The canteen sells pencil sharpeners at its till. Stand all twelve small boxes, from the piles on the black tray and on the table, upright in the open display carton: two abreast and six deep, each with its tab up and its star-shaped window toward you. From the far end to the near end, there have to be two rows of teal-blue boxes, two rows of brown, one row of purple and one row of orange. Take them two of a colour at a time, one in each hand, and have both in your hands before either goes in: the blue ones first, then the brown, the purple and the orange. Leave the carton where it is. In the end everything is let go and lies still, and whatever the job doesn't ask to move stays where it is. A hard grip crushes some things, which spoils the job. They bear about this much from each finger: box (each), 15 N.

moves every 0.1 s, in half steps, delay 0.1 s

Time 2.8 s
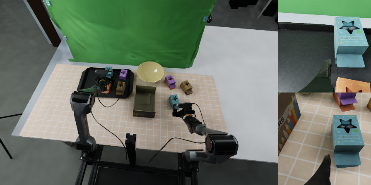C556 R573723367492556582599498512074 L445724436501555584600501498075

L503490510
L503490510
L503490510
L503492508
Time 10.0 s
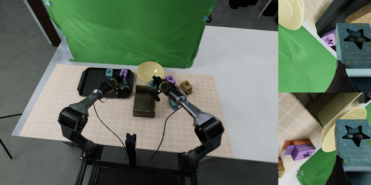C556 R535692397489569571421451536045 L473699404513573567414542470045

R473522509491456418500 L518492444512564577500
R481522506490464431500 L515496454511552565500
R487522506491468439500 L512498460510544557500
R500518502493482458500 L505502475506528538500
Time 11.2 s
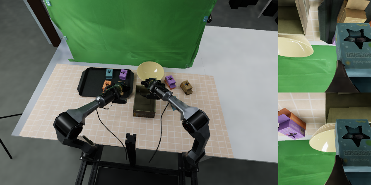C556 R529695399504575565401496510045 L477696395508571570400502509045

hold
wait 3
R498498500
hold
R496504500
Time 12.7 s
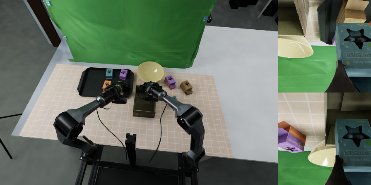C556 R527713401508581558401503510045 L477696395507571570400501509045

R497576510490498497500
R497558510492498499500
R499546510494498499500
R499524512
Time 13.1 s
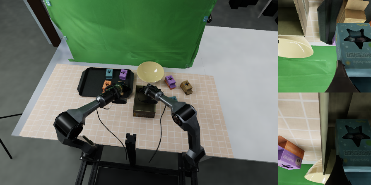C556 R528723402510584553401506509045 L477696395507571570400501509045

R498510514
R497508510
R497512508
R496512504
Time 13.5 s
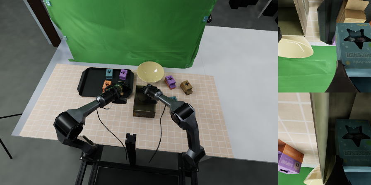C556 R527724403510584553401506509045 L477696395507571570400501509045

R498508504
R498500502500500502514
R496496502500500500508
R496496502
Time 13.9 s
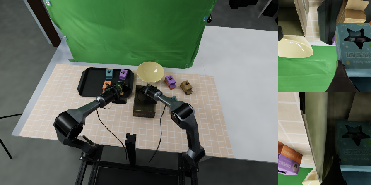C556 R527725404509584554401505509056 L477696395507571570400501509045

hold
R500488498502498500500
R500476498506498499500
R502454496513498505500
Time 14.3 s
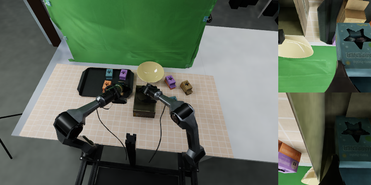C556 R527723405509583555400505509054 L477696395507571570400501509045

R504432496519498510500
R511432489520504520500 L527496505500502496500
R519438486521508530500 L553492510499504492500
R532456480517518544500 L584486517499506488500
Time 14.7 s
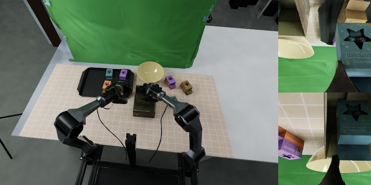C556 R528713403504577563401496511054 L480696395508572569401500511045

R546466479514524555500 L601484519498504484500
R557480474511534567519 L609488518496504482500
R561490469508540576519 L609494518494502483500
R562504463504548588510 L598504517493500487500
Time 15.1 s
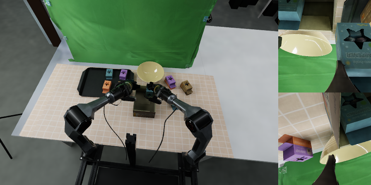C556 R539709398490571570415458531072 L499695400516572568402507516045

R564512461501552597500 L588512516493500493500
R565522455496560607500 L564526515490498501500
R565528453492564614500 L546538513489496509500
R565534449489570618500 L527556511487494513500
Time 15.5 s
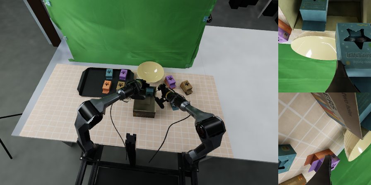C556 R550714391479565573456427552073 L509700402515575565401506515045

R567536448485574622500 L517570508486494516500
R567538446483578623500 L511580509483494512500
R565538447483578621500 L509582509485494510500
R561536447484576614500 L509572511487494506500
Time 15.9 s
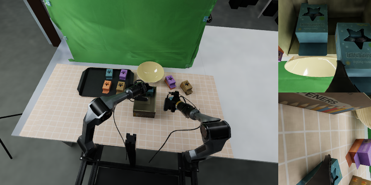C556 R561722381473557578532429563073 L511714403505581558401497513045

R561536449486576610500 L507562513488494503500
R559536451485572600500 L506544513492496499500
R557534453486568592500 L506530513496496496500
R550528458488560578500 L506514515497496494500
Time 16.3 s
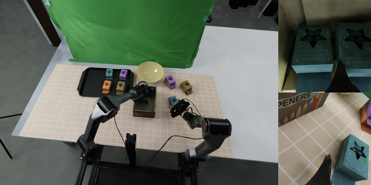C556 R570729373476551583585470543073 L512725404501584554401494512045

R542524463491554567500 L506504515499496494500
R528512477497536543500 L507502513501498494500
R517502488500520522500 L505508510501498494500
R510498495501508508500 L505508508499498494500
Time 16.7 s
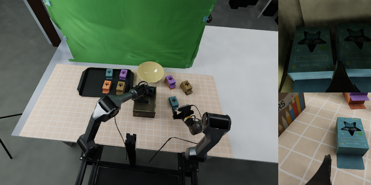C556 R574732369481549585597496524073 L512726405501584554401494511045

R506500495500506504500 L505508506499500494500
R503500494 L505502506499500494514
R503500494 L507498505499500494509
R502500496 L506498503
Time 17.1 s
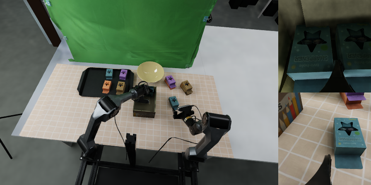C556 R575732369482549585598497522073 L513726406501584554401494512056

R502498498 L506496503
L504496504
L505496506
L505496506
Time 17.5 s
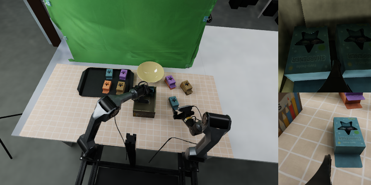C556 R575732369482549585598498521073 L513726406501584554401494512054

L506496503
L504496504
L504496504
L504496504
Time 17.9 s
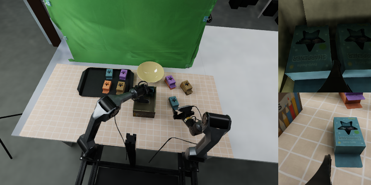C556 R575732369482549585598498521073 L513726406503584554401496511054

L502496502
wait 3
L500486500502500500500
L500474500504500500500
L498450500508498495500
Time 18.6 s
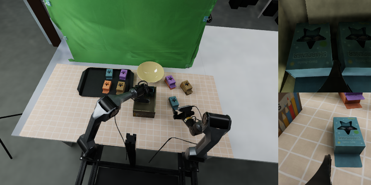C556 R575732369483549586598498521073 L513725406503584554401497511054

L496428502511496491500
L485426508508486481500
L473434513505476471500
L456450523498462460500
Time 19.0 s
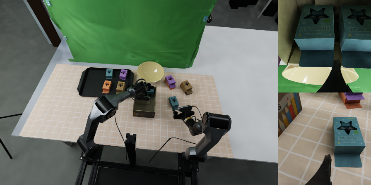C556 R575732369483549586598498521073 L513714408509580559400506507054

L445464528493452451500
L435480533487440439519
L429488536487432433519
L424496541484424425509
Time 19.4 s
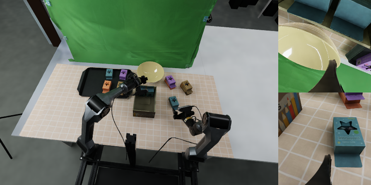C556 R575732369483549586598498521073 L503709414515579559410536475072

L418502543481418420500
L412508546480410414500
L409512548480406410500
L407518548482402407500
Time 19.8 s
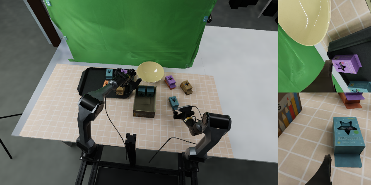C556 R575732369483549586598498521073 L486711424522576561465564432073

L407522548484400407500
L405526547488400407500
L406530544490400407500
L408538540492404410500
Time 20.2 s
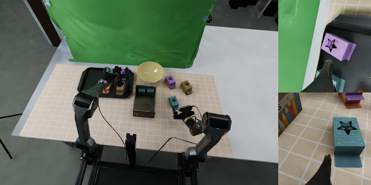C556 R575732369483549586598498521073 L471713431522570568532561427073

L410546538493406414500
L417550531495414422500
L420550527498418428500
L430550520499426436500
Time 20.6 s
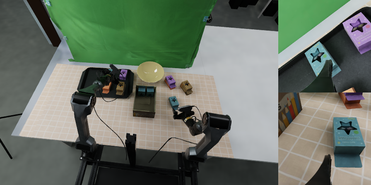C556 R575732369483549586598498521073 L457721437515563576584533457073

L437548515498432442500
L449544510497444452500
L456540505498452460500
L472528501497470474500
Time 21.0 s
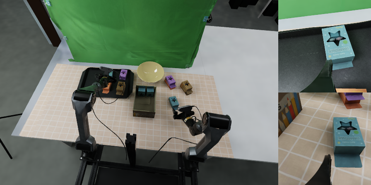C556 R575732369483549586598498521073 L449727440506561579599506488073

L484518498498484486500
L493510495497494494500
L497506494
L497508494
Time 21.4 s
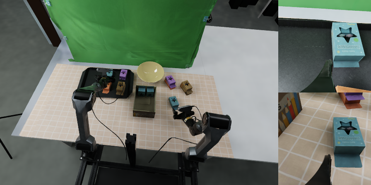C556 R575732369483549586598498521073 L447729440504561579600500495073

L497508494
L497506494
L500504496
hold
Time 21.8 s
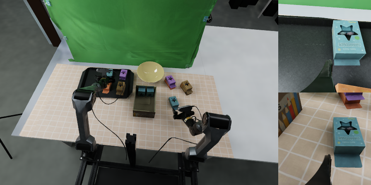C556 R575732369483549586598498521073 L446730440504562579600499496073

hold
hold
R495510513 L502512514500498502500
R493520527 L501524526
R491528543 L500532540
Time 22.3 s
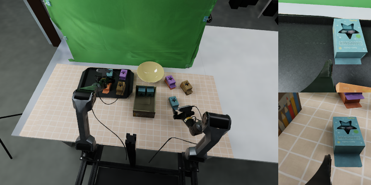C556 R574734370483550585598499520073 L446733441502563578600501496073

R490528553 L501532548
R491524549 L503524544
R493522543 L502520538504496498500
R494514533502500498495 L501510530504496498495
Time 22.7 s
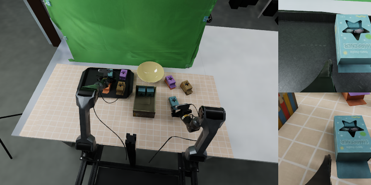C556 R573738376483550585598500520073 L447739446502563578600501496073

R495510525502500498495 L501504524504498498495
R496506517502500498495 L502496516504498498495
R497504510502500498495 L501492512504498498495
R497502510502498498495 L501490510504500500495
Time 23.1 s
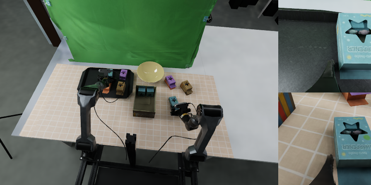C556 R573739378484550585598500519064 L447741448502563578600501497064

R497500510502498498495 L501490510502500500495
R497500508502498498495 L501490510502500498495
R497502508502498498495 L501490510502500500495
R499502506502498498495 L500496504502500498495
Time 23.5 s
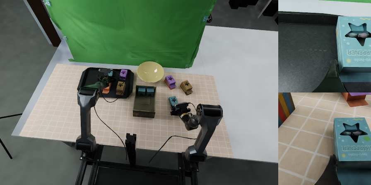C556 R573740379484550585598499520057 L447739449502561579600501497057

R498500504502498498495 L500500502500500498495
R498498502502500500495 L500502500500498498495
R500498502502500500495 L500500500498500500495
R500498500500500500495 L502500500500500500495
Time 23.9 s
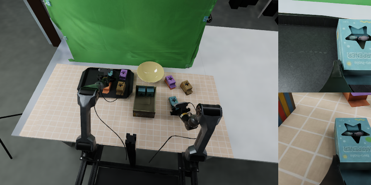C556 R572740379483549585598498520051 L446739450502561579600501497051

R502500500500500500495 L502500500500500500495
R500500500500500500495 L502500498500500498495
R500500500500500500495 L502500500500500500495
R500500500500500500495
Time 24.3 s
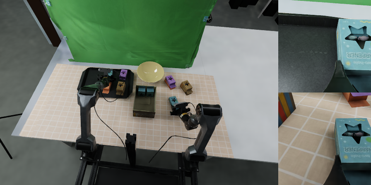C556 R572740379483549585598498520047 L446739450502561579600500498046

hold
hold
hold
R500486500500500500495 L500486498500500500495
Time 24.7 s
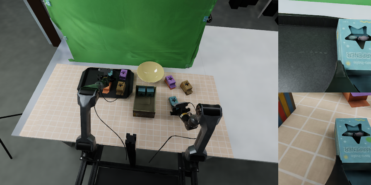C556 R572740379483549585598498520046 L446739450502561579600500497046

R500472500500500500507 L500472498500500500507
R498454498 L500454498502502498500
R498442498 L500434500
R498460496 L502446500
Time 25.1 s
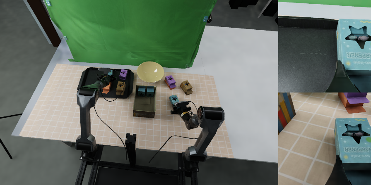C556 R573733379485548586598497519045 L447735449503561579600500497045

R498482496 L500468500
R498496496 L498484500
L500488502
R498496498 L500488502
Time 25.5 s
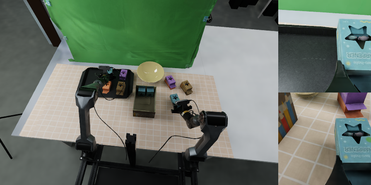C556 R573731379484549586598497519045 L447732449503561579600500497045

R498496500 L500488502
R498498500 L500488502
L500490502
L500494502
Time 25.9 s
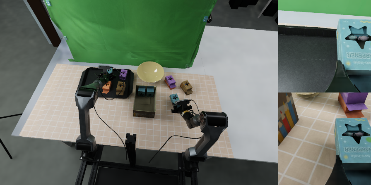C556 R573731379484549585598498520045 L447731449503561579600500496045

hold
hold
hold
R492484505505492487500 L505492489501510512500
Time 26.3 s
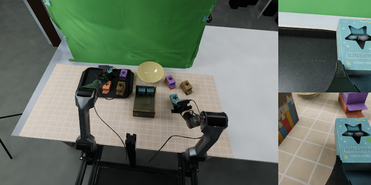C556 R573730379484549586598498520045 L447730449503561580600500496045

R485470512509484475500 L512484481503522524500
R476454517514474458500 L521474468502536538500
R470446519514468446500 L525474457501548548500
R464438522513464436500 L536472444496560555500
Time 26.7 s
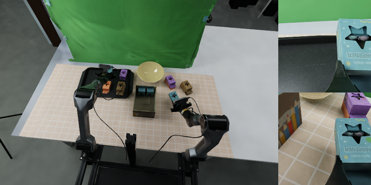C556 R570724382482547587593479530045 L448725446505559580597515482045

R462434522514460428500 L543468435490570559500
R456432521513456420500 L546466427492578569500
R452430519513454416500 L548466420494582575500
R448432518510450410500 L547466416497586583500
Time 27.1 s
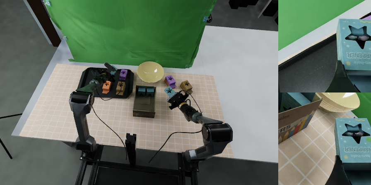C556 R562712386480547586565441548045 L454716437516565575571545446045

R445436516510448406500 L549468412502588588500
R441442513507444403500 L545468411506590594500
R437450511505442401500 L542470409508592596500
R436460507501440401500 L541474411511592599500
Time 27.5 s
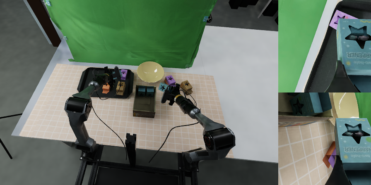C556 R553700390478554582509418556045 L462707423519570569508568428045

R436470505499438398500 L539476413513592599500
R436486503493436398500 L535480416515590599500
R436500499489440401500 L531484420515588599500
R439510497488440405500 L528488425516582593500
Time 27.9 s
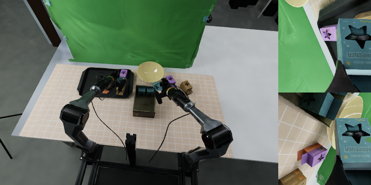C556 R540693391484566573439435545045 L469699409515573567432556453045

R443514496486442407500 L524490429516580591500
R449518496486446413500 L521494437517572583500
R455520493485450419500 L518496444516566577500
R465524494486458431500 L515500452513556565500
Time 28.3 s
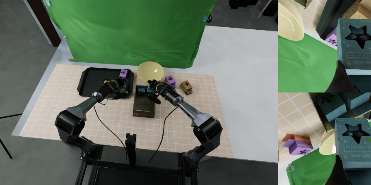C556 R530693391495576565406474524045 L474695399511571570403523492045

R471524493487462441500 L512502458513548559500
R485520496490476461500 L505508473506530540500
R496516496494488479500 L500512486502514522500
R502512498495496489500 L497514494499506512500
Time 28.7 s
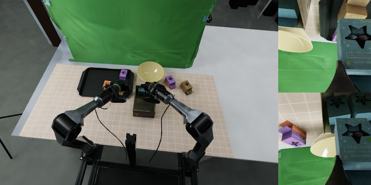C556 R527694391501579562401492512045 L475694396510569571401505508045

R502510500497498492500 L497514494499504508500
R502510500497498494500 L497514494499504508500
R502512500 L497514494499502506500
R502510500 L498512496
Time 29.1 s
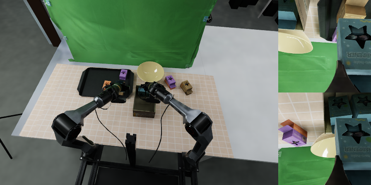C556 R527695391502579561401494511045 L475695395509570571401503510045

R502508500 L498508498
R502504500 L498506498
hold
hold
